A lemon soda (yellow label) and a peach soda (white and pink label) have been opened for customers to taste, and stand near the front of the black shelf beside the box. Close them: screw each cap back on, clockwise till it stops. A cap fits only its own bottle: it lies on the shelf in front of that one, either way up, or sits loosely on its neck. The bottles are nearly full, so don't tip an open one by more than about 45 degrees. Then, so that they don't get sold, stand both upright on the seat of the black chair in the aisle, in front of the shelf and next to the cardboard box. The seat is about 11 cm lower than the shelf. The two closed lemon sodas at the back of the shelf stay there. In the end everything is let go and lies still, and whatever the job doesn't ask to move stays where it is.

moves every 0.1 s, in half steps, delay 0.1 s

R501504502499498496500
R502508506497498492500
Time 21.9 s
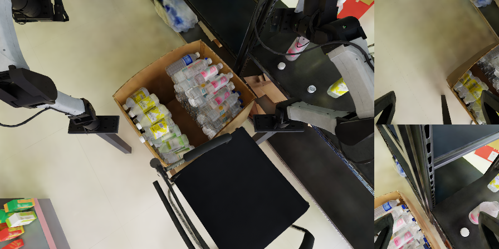C571 R585633398499554584600499502098 L386633393496587549600502504098

R504520511491494482500
R507530514489490474500
R511540519484486466500
R516544520482484460500
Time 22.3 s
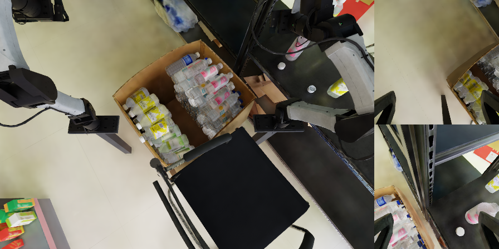C571 R586637400502559581599488506098 L386633393496587549600502504098

R516550522478480457494
R518550521478476457494
R519550519476474457494
R519552517476472457500
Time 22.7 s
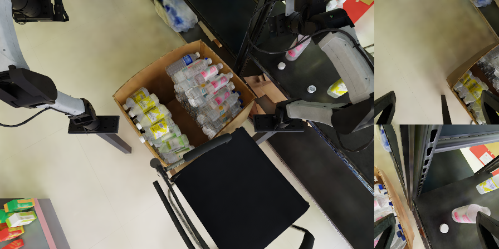C571 R588644403508566574594470516093 L386633393496587549600502504098

R518552515475472458500
R518552515475472460500
R522554513473470461495
R523554511471470461495
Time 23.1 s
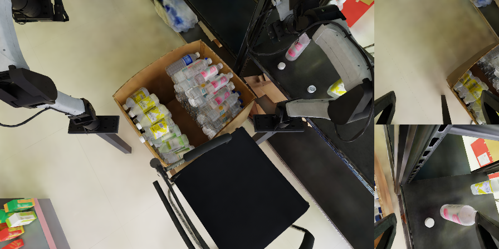C571 R591653406514574566583455533090 L386633393496587549600502504098

R522554509470468464495
R524554508469466466500
R525554506470466468500
R525556504468464469500
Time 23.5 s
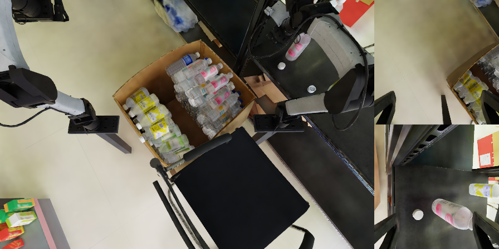C571 R596662408520581555565447554085 L386633393496587549600502504098

R523556500467464472495
R523558500465464472495
R525556498465462474495
R526556495466462476500
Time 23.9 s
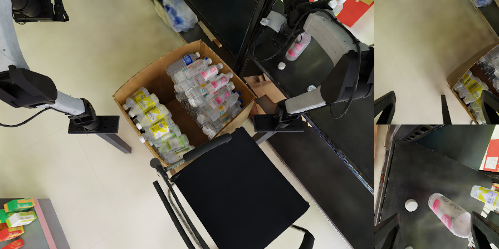C571 R599670408524586545549450571080 L386633393496587549600502504098

R527556493465460479495
R526558491464460481500
R525558487462460484500
R524558485460458484500
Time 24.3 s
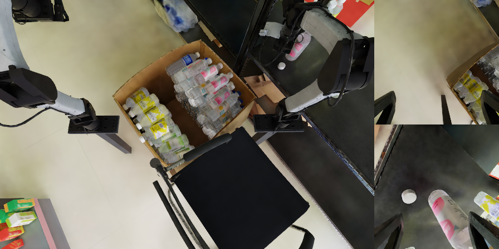C571 R605680407527591531527461588075 L386633393496587549600502504098

R524556483461458486495
R524556483460458489495
R516538486473470495500
R514536486475472496500
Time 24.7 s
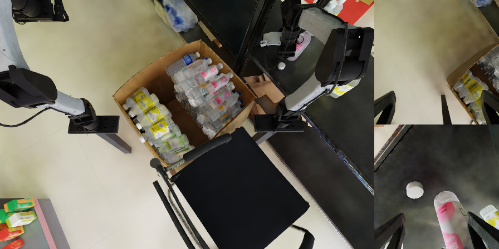C571 R608688404529594519507479597071 L386633393496587549600502504098

R512532487476474498500
R514538485474474499500
R511528488481480500500
R507522489485484501495
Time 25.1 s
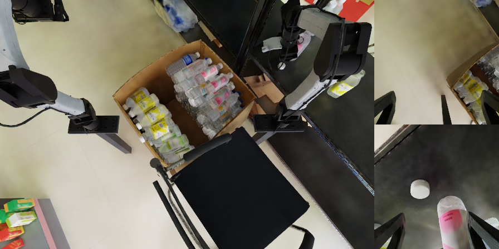C571 R611692403529595512495489599071 L386633393496587549600502504098

R507520489485486501495
R508524487484486502500
R509524488484486502500
R507520489486490503500
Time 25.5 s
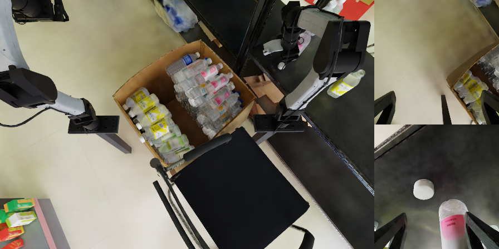C571 R612694402529595510489493599067 L386633393496587549600502504098

R505520490488490502500
R505520490488490502500
R503516490490492501500
R501512491492496503500
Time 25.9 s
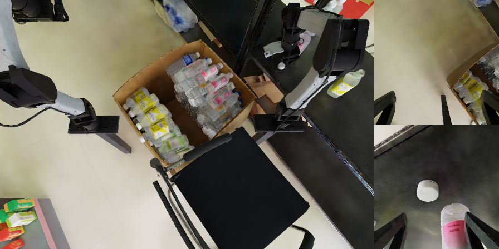C571 R613696401529595506484498599067 L386633393496587549600502504098

R502510493
R501508496
R501508496
R501508496
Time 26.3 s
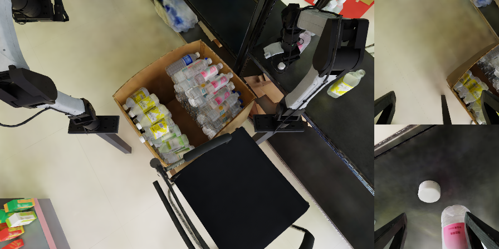C571 R613696401529596506482500598067 L386633393496587549600502504098

R501506496
R499504498
hold
hold
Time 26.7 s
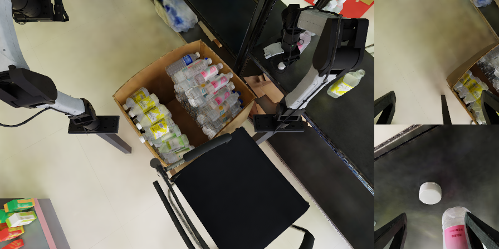C571 R613697401528596505483500598067 L386633393496587549600502504098

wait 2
R501504497
R502506495
R505516490
R505520490
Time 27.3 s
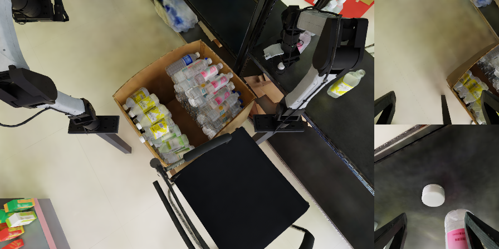C571 R613699399528596502483502599067 L386633393496587549600502504098

R503524497
R503522501
R501520504
R501520502
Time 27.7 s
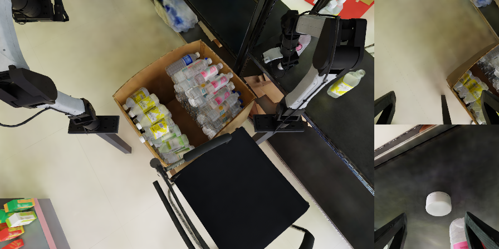C571 R613702398528596503483502599067 L386633393496587549600502504098

R499516503
R499514503
R499516504
R499518504
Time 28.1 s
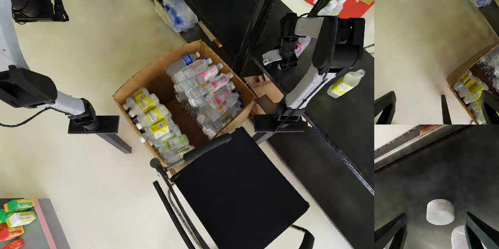C571 R613705398528596503483502599067 L386633393496587549600502504098

R499512504
R499506504
R499500504
R500500506
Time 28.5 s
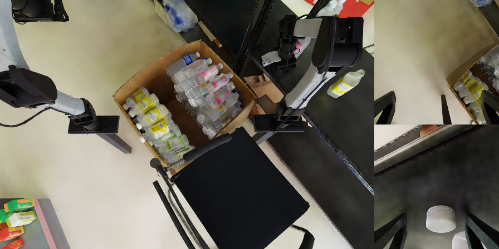C571 R613707398528596502483502598067 L386633393496587549600502504098

R500500506502500499495
R500500506502500499495
R499500504502500499492
R499498504502500499492
R499500503500500500492
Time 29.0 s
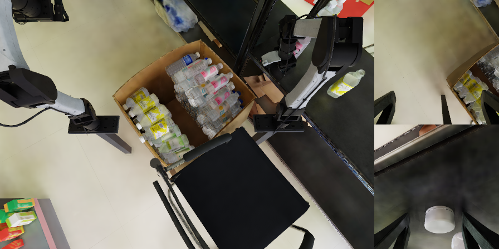C571 R613707398528596503483502599058 L386633393496587549600502504098

R501498502500500500492
R501498502500500500492
R499498503500500500492
R501498502500500500492
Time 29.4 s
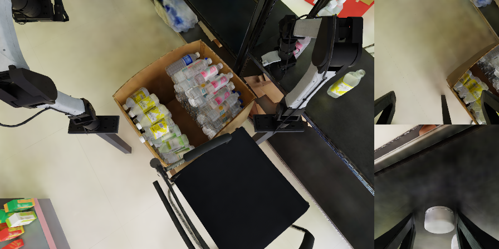C571 R613707398528596503483502599047 L386633393496587549600502504098

R501498502500500500492
R499498503500500500492
R501498502500500500492
R499498504502500499492
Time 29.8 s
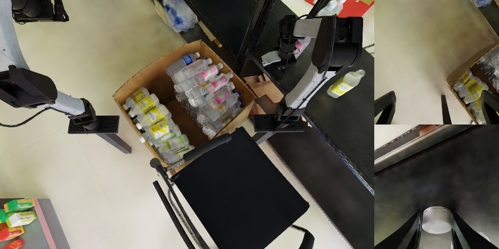C571 R613707398528596503483502599034 L386633393496587549600502504098

R499498504502500499492
R501498502500500500492
R501498502500500500495
R499498504502500499495
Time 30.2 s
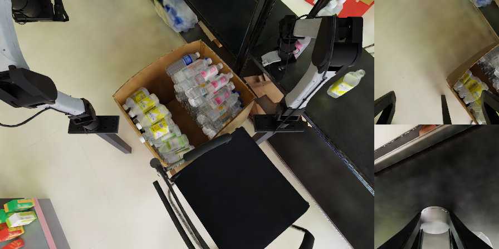C571 R613707398528596503483502599031 L386633393496587549600502504098

R499498504502500499506
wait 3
R502486499
R503476497
R508452487504496499500
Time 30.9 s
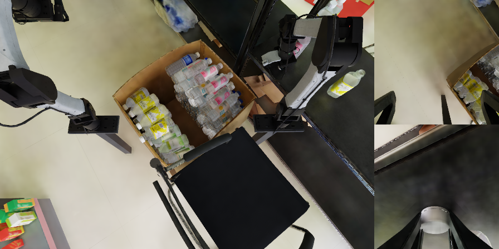C571 R613706398528596502483503598031 L386633393496587549600502504098

R513430476508492497500
R523404458513486493500
R532396442514482493500
R537402436511482490500
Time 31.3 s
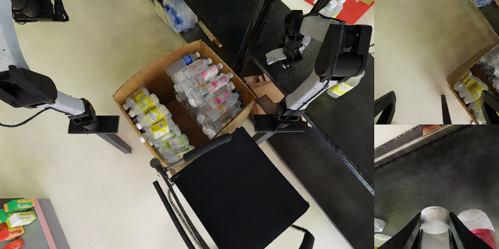C571 R615695394528596506480500598031 L386633393496587549600502504098

R537416436507484489500
R536424470499490492500
R536420504498498494500
R537412557499508498500
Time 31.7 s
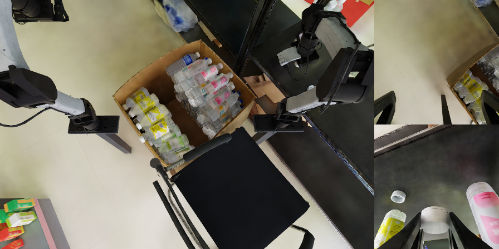C571 R620680386529595509474499597031 L386633393496587549600502504098

R538418582498518501500
R535436585495522504500
R532446578498524505500
R523466551501520504500
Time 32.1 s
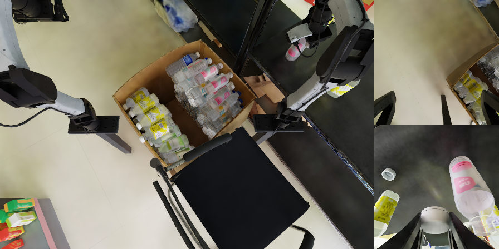C571 R626666401529596503481503598031 L386633393496587549600502504098

R515480531503516503500
R508490512501512502500
R507490513501510502500
R505494509501508502500
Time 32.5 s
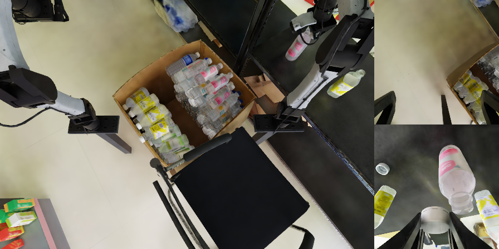C571 R628663405529596502486502599031 L386633393496587549600502504098

R505498502501508502500
R503500497501506502500
R503500497501506502500
hold
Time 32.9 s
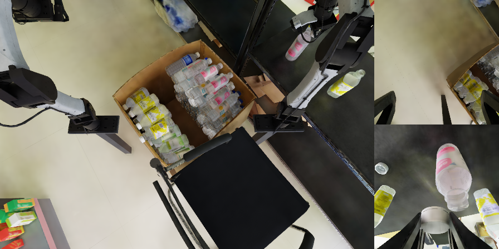C571 R628663406529596502487502599031 L386633393496587549600502504098

hold
hold
hold
hold
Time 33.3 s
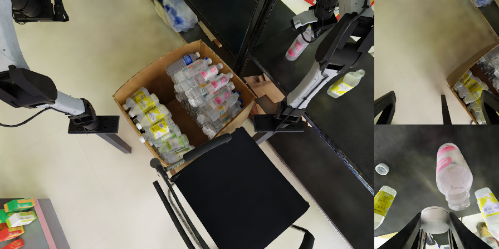C571 R628662406528596502489501599031 L386633393496587549600502504098

hold
R497502510
R495504521
R490508531
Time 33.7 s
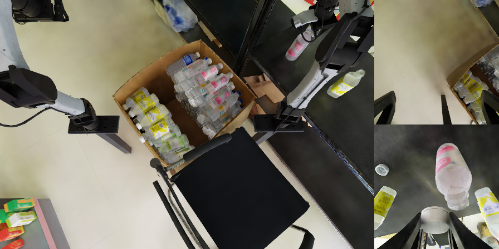C571 R629663407528596502490501599031 L386633393496587549600502504098

R487508534
R487506524
R485502518
R486504514
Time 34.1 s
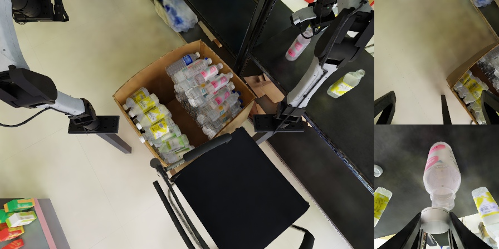C571 R629664411528596501492501600031 L386633393496587549600502504098

R487502511
R487502507
R487506505
R487510505
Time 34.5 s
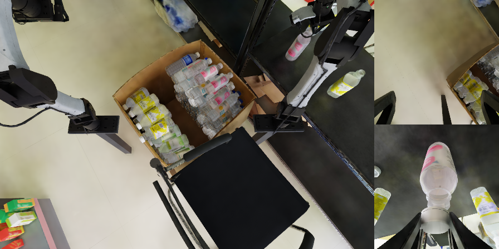C571 R629664412528596502492501600031 L386633393496587549600502504098

R487516505
R487522500
R487526500
R487530494494496502500
R488532491494496500500
R489522493
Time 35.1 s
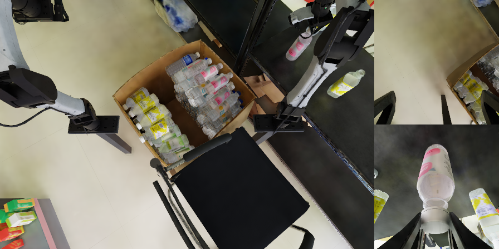C571 R628666413527596502492500600031 L386633393496587549600502504098

R492514494
R491512493
R491512493
R491514493
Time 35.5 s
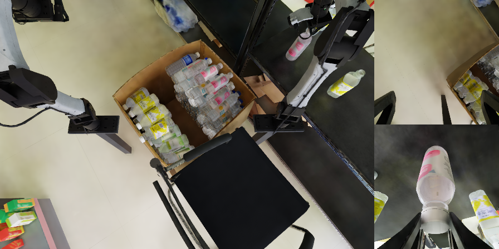C571 R628666413527596502491500600031 L386633393496587549600502504098

R493512492
R498512494496498499540
R499512496494500502540
R500504500498500501526
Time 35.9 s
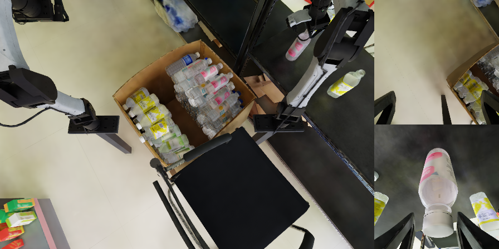C571 R627668412527596502490501600059 L386633393496587549600502504098

R501500502500500500506
R499496503499500515500
R498496501497500533500
R496492506499498545500
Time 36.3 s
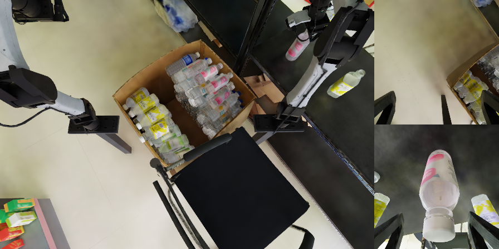C571 R626669411525597499491503600074 L386633393496587549600502504098

R498486511503498550500
R493484515505496538500
R489486517509494525500
R490488514509494514500
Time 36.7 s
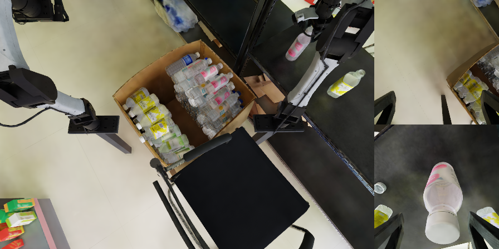C571 R627669411505600495492505600074 L386633393496587549600502504098

R495486510507496508500
R501486508506498504500
R503486508505498502500
R504490505
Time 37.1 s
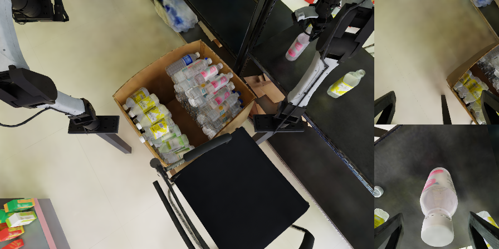C571 R626668412501600498490502599074 L386633393496587549600502504098

R503496501
hold
hold
hold
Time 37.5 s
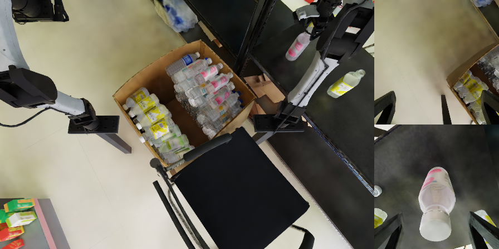C571 R626667413500600498489502599074 L386633393496587549600502504098

R503510501
R503520501
R501538497500502500505
R500552494498502501505
R498548488
R498534488
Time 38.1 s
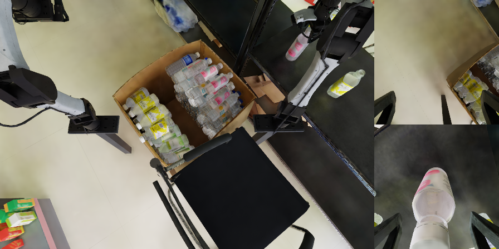C571 R626674413500600498490502599078 L386633393496587549600502504098

R496526489
R496522489
R497518491
R497512491
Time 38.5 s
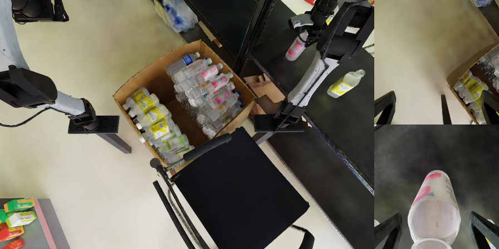C571 R626679413500600497490503599078 L386633393496587549600502504098

R497512491
R497514491
R497510491
R497504491
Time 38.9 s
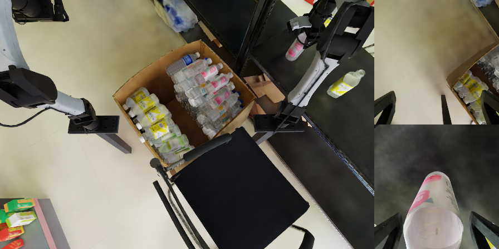C571 R626681413500600497490503599078 L386633393496587549600502504098

R497500491
R497498491
R497498491
R497494492
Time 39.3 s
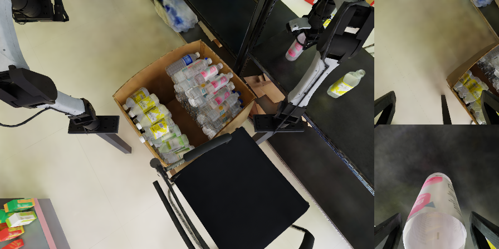C571 R626682413500600497490503599078 L386633393496587549600502504098

R499494496
R499494498502500499494
R500496500502500499494
R500498500502500499488
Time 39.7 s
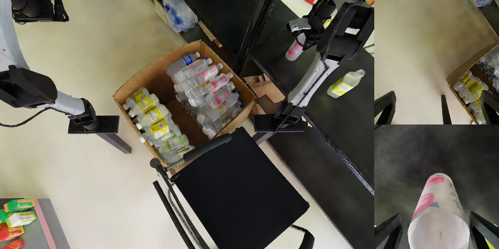C571 R626681412500600498490502599075 L386633393496587549600502504098

R500500500500500500488
R500500500500500500488
R500500500500500500488
R502500499498500501488
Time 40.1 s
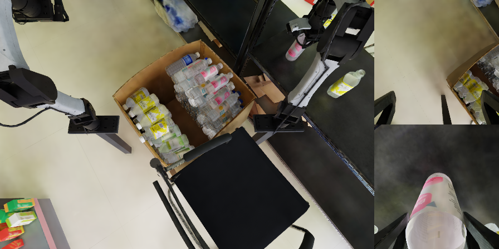C571 R626681412500600499490501599059 L386633393496587549600502504098

R501500497498500501488
R501500502500500500494
R503500501500500500494
R503500501500500500494
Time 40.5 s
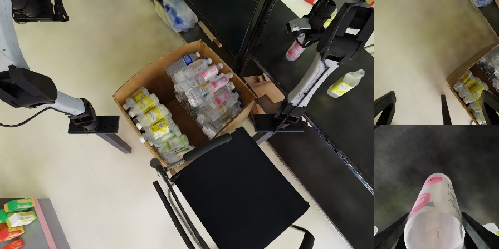C571 R626681412500600499490501599056 L386633393496587549600502504098

R501500502500500500504
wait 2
L504502511503502501500
L508504523503504501500
R500492500 L516512550507508502500
R499484498 L525520570510512503500
R499484498 L521522552504508501500
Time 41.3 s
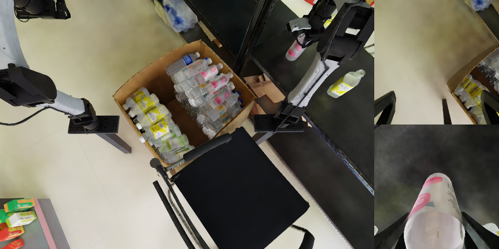C571 R626681411500600498490502599056 L388634400497584554600504499098

R496476499502504499500 L526524548503508501500
R492466501506508498500 L530520560507510502500
R489458498506510498500 L538526571510512503500
R491460503509508497500 L526526548503506501500
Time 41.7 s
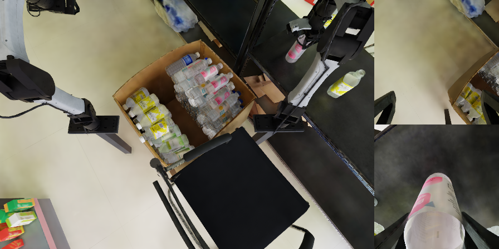C571 R625680409498600494492506599056 L393636410500581558600505492098

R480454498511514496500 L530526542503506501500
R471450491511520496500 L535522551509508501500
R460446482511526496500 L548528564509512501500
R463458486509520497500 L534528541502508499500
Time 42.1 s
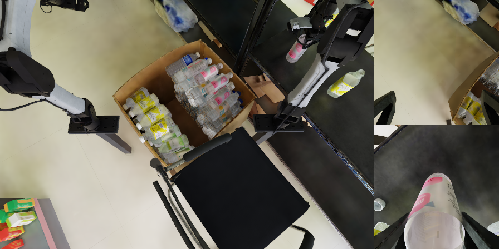C571 R623675408500600497500503600055 L399639419504578563599507486098

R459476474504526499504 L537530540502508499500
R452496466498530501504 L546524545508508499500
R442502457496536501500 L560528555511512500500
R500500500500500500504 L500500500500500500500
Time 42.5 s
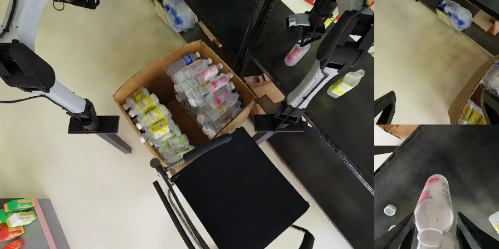C571 R618671404500600500510500599047 L406641426507575566598507481098

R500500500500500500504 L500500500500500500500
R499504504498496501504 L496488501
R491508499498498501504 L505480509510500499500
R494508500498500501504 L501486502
